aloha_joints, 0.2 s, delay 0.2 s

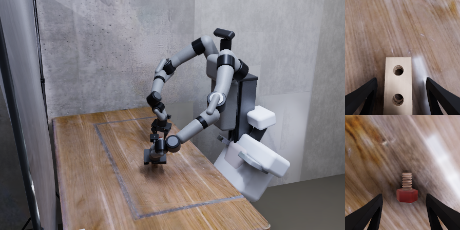R joints -57 16 -78 -82 -73 -76 -55, 350 -49 27, 3 -26 -96, -80 58 -18, 52. L joints -37 35 -36 -47 4 -35 -83, 462 223 23, -19 -65 -74, -96 27 1, 61. Camera 892 1711 831, -31 -89 -34, -94 33 0
[-0.647, 0.604, -0.629, -0.814, 0.070, -0.609, -1.457, 0.68, -1.001, 0.287, -1.358, -1.431, -1.271, -1.333, -0.952, 0.58]

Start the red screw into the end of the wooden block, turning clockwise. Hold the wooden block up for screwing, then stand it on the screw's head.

[-0.641, 0.586, -0.621, -0.799, 0.044, -0.628, -1.438, 0.67, -1.025, 0.264, -1.416, -1.398, -1.318, -1.294, -0.859, 0.58]
